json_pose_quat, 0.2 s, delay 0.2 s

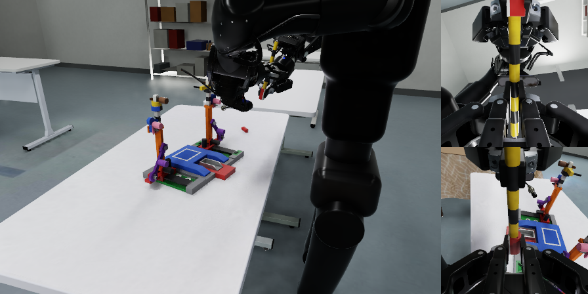R 275 -83 220, 23 87 -44, 97 -15 21, 16. L 258 -67 309, -15 -99 -1, 97 -15 21, 11. Camera 28 912 470, 34 -85 -40, -93 -37 0
{"right": {"position": [0.275, -0.083, 0.220], "rotation": [0.273, -0.607, -0.592, -0.454], "gripper": 0.016}, "left": {"position": [0.258, -0.067, 0.309], "rotation": [0.513, 0.585, 0.402, -0.482], "gripper": 0.011}}

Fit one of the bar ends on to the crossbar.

{"right": {"position": [0.276, -0.084, 0.216], "rotation": [0.274, -0.607, -0.592, -0.453], "gripper": 0.000}, "left": {"position": [0.257, -0.067, 0.306], "rotation": [0.510, 0.587, 0.405, -0.482], "gripper": 0.000}}
